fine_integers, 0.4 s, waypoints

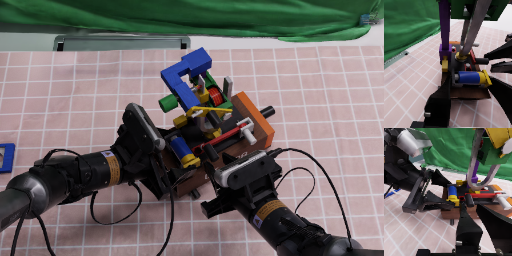R 361 -20 101, 76 53 -38, 55 -83 -7, 31. L 387 52 92, 47 -72 -51, -84 -54 -1, 71. Camera -1 14 861, 49 1 -87, 3 -100 0
36137,-1961,10077,-22586,-6187,-14774,3050,38748,5152,9211,20872,-11426,11996,7106

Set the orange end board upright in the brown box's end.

37562,-1362,9857,-22648,-6005,-14805,3086,38746,5125,9212,20862,-11426,12003,6412
